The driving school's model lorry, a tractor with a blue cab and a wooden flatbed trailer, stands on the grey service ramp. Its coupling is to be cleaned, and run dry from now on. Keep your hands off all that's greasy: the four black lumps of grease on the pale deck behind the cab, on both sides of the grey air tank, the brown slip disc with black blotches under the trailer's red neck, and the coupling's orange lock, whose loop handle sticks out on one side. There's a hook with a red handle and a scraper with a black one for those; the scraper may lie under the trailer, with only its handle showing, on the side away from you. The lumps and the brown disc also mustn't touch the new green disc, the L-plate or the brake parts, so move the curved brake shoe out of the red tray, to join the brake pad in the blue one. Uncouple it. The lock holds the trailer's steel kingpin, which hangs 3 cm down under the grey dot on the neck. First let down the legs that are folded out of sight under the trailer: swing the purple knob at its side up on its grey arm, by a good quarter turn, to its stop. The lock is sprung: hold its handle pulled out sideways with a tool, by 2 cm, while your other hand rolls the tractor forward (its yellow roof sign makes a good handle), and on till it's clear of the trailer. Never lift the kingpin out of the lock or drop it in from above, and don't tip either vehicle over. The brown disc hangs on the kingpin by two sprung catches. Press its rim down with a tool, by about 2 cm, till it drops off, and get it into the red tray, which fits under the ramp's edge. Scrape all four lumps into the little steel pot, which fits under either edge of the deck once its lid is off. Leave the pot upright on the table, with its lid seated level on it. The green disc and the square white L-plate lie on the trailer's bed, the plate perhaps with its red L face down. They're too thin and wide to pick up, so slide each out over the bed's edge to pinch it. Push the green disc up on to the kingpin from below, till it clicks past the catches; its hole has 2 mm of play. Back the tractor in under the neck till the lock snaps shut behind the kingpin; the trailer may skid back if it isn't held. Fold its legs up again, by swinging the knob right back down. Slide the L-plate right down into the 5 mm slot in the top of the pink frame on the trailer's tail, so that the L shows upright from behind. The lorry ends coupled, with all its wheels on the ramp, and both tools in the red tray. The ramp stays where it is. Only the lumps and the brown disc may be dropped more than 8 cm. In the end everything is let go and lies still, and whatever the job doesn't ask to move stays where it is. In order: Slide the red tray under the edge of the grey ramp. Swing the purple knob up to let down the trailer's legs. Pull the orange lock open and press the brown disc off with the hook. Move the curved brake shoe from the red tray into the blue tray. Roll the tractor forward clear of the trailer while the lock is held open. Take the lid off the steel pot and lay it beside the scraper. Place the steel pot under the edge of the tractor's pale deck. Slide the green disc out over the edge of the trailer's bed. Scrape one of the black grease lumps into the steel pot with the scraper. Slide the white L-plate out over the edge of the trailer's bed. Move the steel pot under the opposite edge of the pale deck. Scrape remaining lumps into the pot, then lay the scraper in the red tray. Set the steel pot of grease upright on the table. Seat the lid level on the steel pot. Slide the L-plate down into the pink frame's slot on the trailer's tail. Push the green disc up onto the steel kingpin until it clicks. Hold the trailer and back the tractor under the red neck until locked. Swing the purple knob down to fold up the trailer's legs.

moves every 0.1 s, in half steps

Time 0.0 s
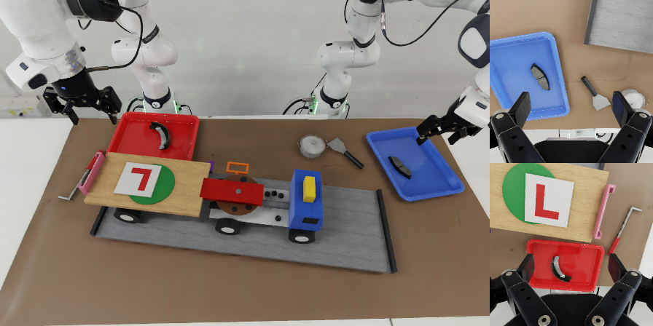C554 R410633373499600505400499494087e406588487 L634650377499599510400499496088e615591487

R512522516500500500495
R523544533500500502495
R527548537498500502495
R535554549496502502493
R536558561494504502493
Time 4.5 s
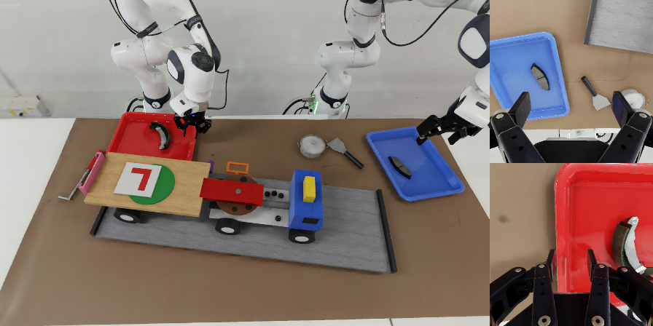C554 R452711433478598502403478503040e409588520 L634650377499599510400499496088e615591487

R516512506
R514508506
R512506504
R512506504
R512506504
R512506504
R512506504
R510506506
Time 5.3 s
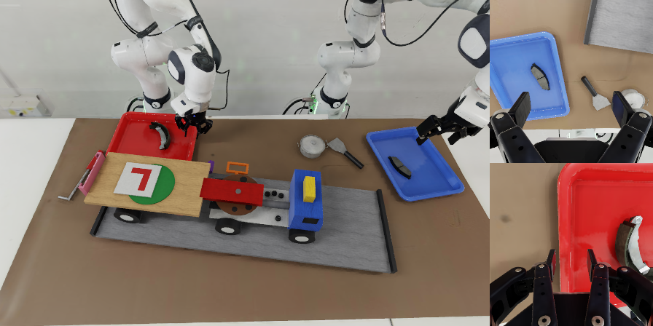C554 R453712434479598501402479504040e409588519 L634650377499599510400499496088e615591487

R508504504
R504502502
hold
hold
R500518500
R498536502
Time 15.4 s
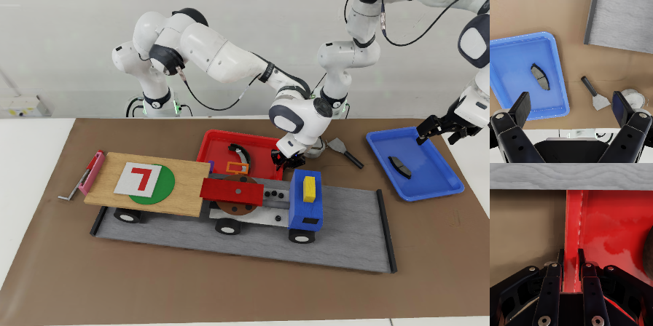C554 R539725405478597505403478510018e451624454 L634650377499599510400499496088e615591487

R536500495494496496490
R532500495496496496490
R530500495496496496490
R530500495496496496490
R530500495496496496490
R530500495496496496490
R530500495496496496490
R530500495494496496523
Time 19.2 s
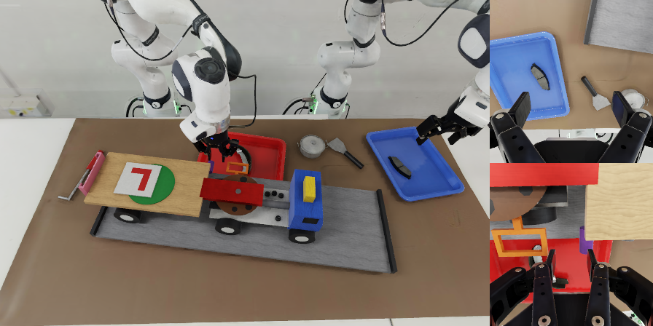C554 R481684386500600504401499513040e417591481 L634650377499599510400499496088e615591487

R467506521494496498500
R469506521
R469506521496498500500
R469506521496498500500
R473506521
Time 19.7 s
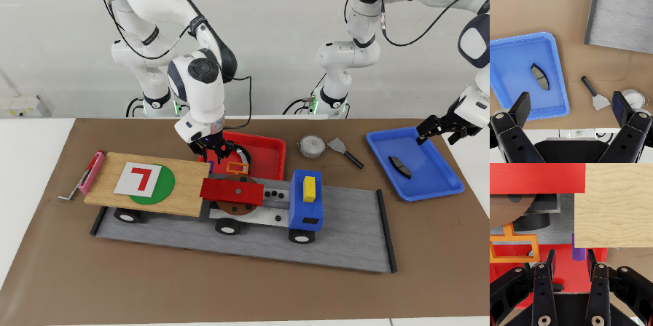C554 R478685385500600501401500512040e416590483 L634650377499599510400499496088e615591487

R477504523
R481502525
R483500526
R485500526
R487500524
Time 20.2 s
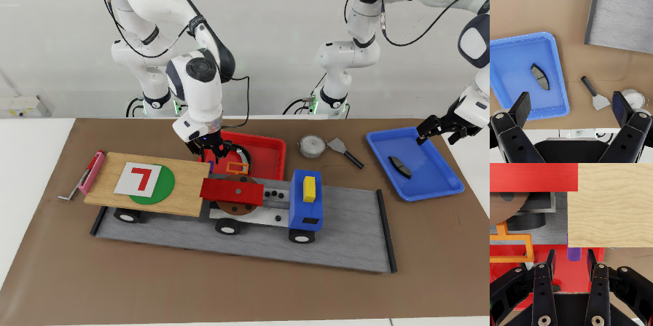C554 R476686385500600500401499511040e416590484 L634650377499599510400499496088e615591487

R491500520
R496502514
R498502512
R500504510
R500504510
R502502510
R502502510
R502502510
R502502510
R502502510
R502502510
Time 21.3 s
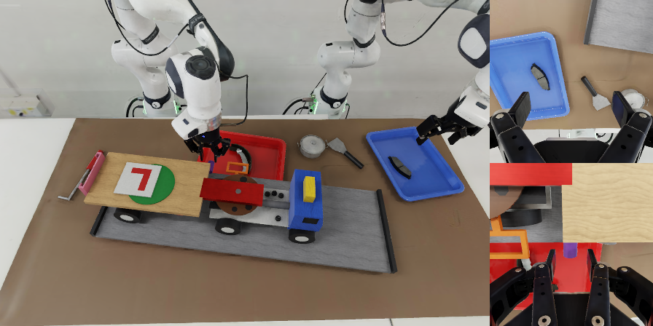C554 R475686387499600500401499511040e415589486 L634650377499599510400499496088e615591487

R502500508
R502500504
hold
hold
hold
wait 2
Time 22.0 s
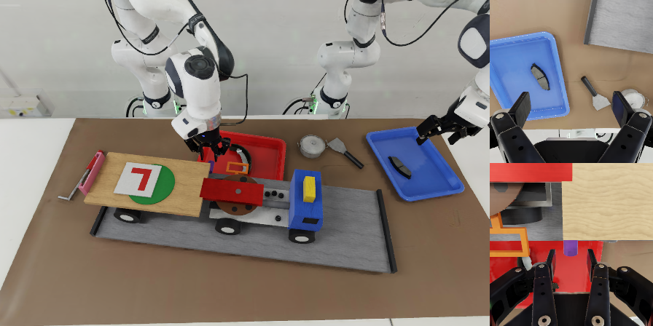C554 R476686387500600500401500511040e415589487 L634650377499599510400499496088e615591487

hold
hold
R500518502
R500536502
R500554502
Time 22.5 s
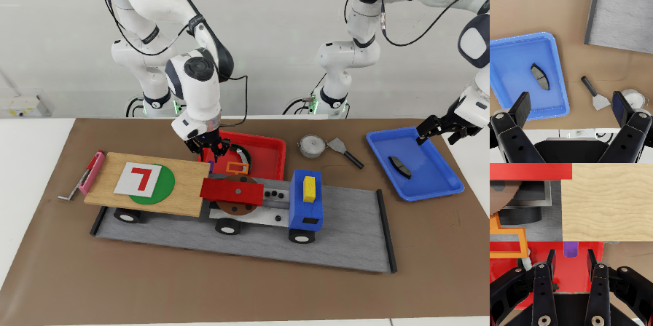C554 R475688388500600500401500511040e415589487 L634650377499599510400499496088e615591487

R500566502
R502562498
R504556494
R506540492
R506524490
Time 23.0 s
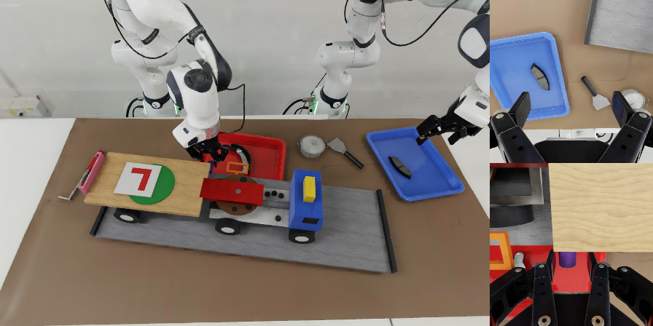C554 R475696389501600500401501511040e416589485 L634650377499599510400499496088e615591487

R506514490
R506510490
R506508490
R506508490
R506508490500500502460
R506508490500500502460
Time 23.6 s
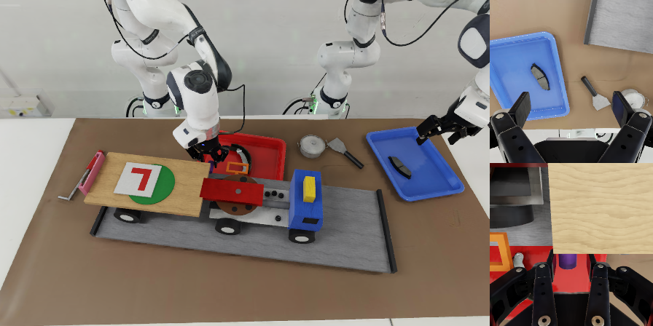C554 R475697389501600500401501511039e416589485 L634650377499599510400499496088e615591487

R506508490500500502461
R502510490500500502476
R500510490500500504478
R500510490500500504478
R500510490500500504478
R500510490
R500510490
R500510490
R500510490
R502506490498500494490
R506502490498500486490
R510494488497500470490
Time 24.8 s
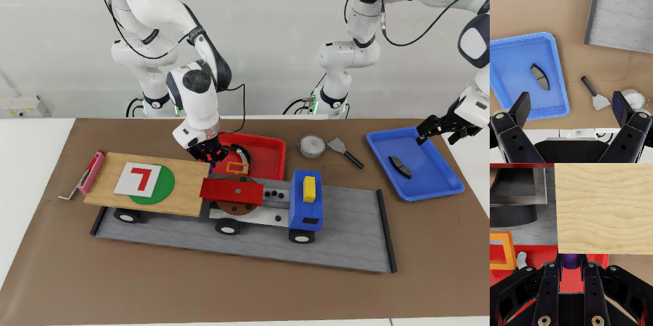C554 R476697389505600501401505511022e415589486 L634650377499599510400499496088e615591487

R514486488493500458490
R516482488491500452490
R514480490489500450490
R512478490489502450490
R512478492489502450490
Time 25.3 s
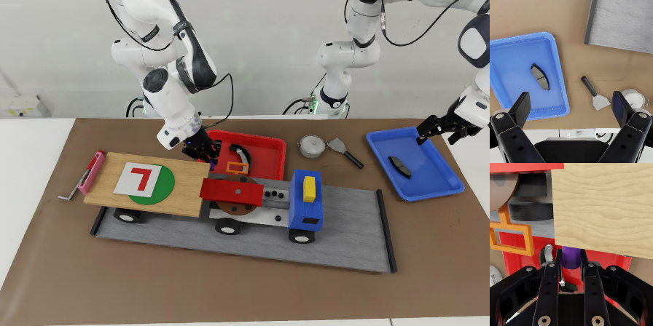C554 R478692388537593498408537510022e413588493 L634650377499599510400499496088e615591487

R510476492489502452490
R508476492489502452490
R506476492491502452490
R506474492491502452490
R504474492493502454490
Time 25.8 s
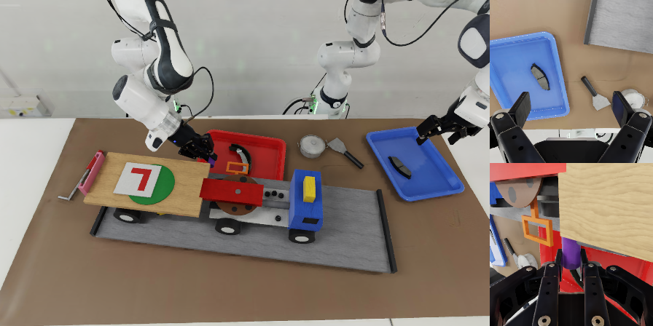C554 R479687388566575493425566508022e411587497 L634650377499599510400499496088e615591487

R502474492493502456490
R502480492495500466490
R502484492497500474490
R504490492498500484490
R504494492498500490490
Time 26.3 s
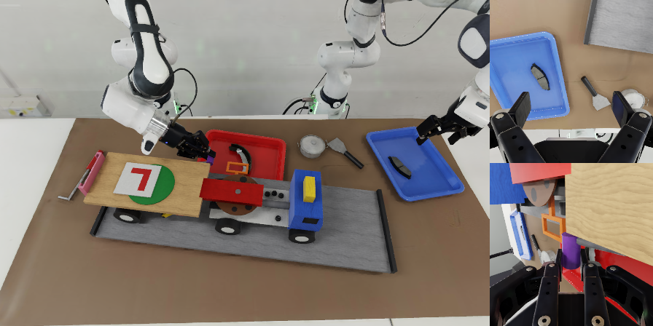C554 R478684388579561491439579507022e410587497 L634650377499599510400499496088e615591487

R504496492
R504496492
R504496492500500498518
R504496492500500498518
R506496492500500498518
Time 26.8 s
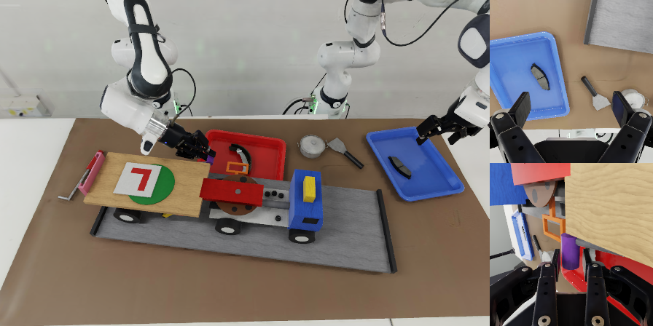C554 R477684388579561491440579507035e409587497 L634650377499599510400499496088e615591487

R508496494500498498511
R514498498502498506500
R518500501504496516500
R518500503505496532500
R520500505509498542500
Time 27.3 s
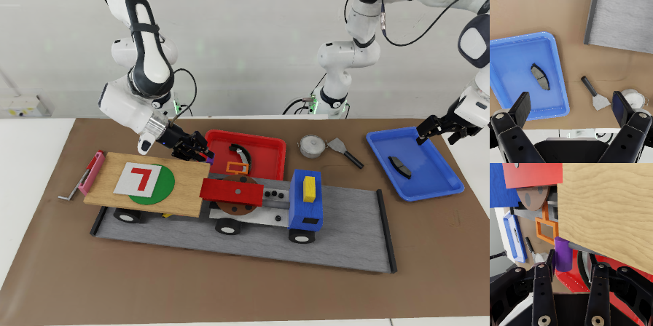C554 R475685387574567491433574507040e410587497 L634650377499599510400499496088e615591487

R524496505509498548500
R520496507509500550500
R518496507507500550500
R514494504507502550500
R512496502507502550500
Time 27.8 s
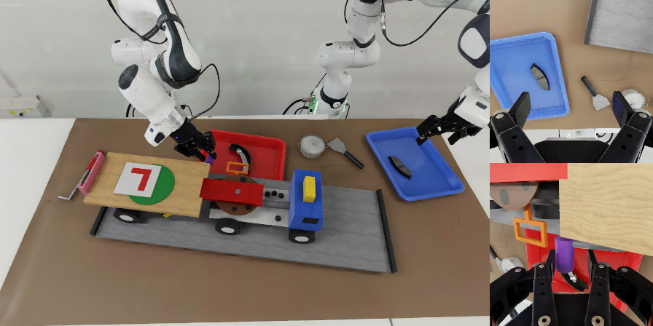C554 R476686388548587494413549508040e412587498 L634650377499599510400499496088e615591487

R512496500507502550500
R510498500509502550500
R510502496511502548500
R508504492509504540500
R508506488509504530500
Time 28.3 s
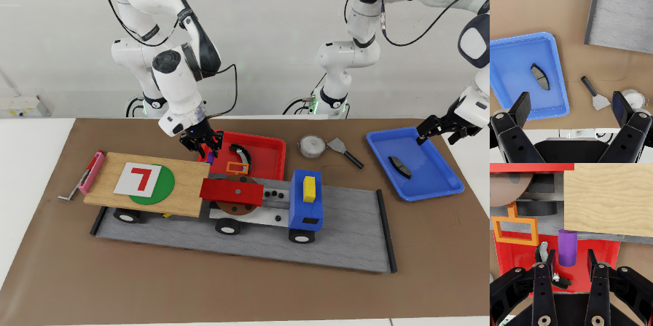C554 R476685389521598496403522509040e413587496 L634650377499599510400499496088e615591487

R506506486507504520500
R504504486506504512500
R504502488504504508500
R504502492502504508500
R504500494502502508500
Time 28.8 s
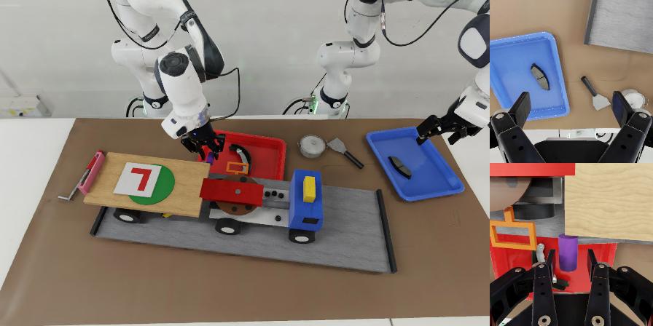C554 R476685388518598498402518509040e414588493 L634650377499599510400499496088e615591487

R506500496502502508500
R506500496502504508500
R504500496502504508500
R504500494504504508500
R504500494504504506500
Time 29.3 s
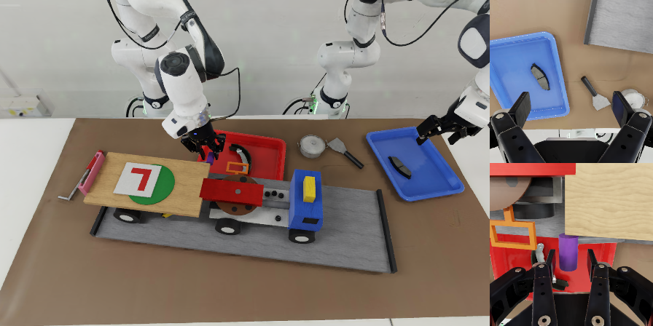C554 R476685388517598498402517509040e414588493 L634650377499599510400499496088e615591487

R504500494502504506500
R506500494502504506500
R506502494502504506500
R506502494502504506500
R506502494502504506500
R506502494502504506500
R506502494502504506500
R506500496502502506500
R504500496
